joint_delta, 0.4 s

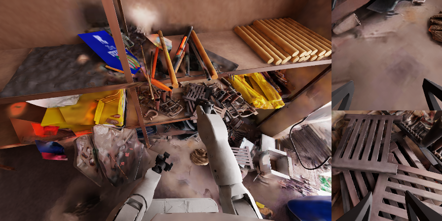R joints -9 1 9 91 -26 -47 -41, 673 -186 551, 69 -24 -68, -31 -95 3, 43. L joints 8 1 -24 -26 -4 -17 10, 455 41 121, 63 -44 -64, -57 -82 1, 89. Torso joints -555. Base. Camera 159 63 1212, 57 -1 -82, -2 -100 1

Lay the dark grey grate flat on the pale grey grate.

R399520487368476498461500 L500500500500500500500499 B500500500
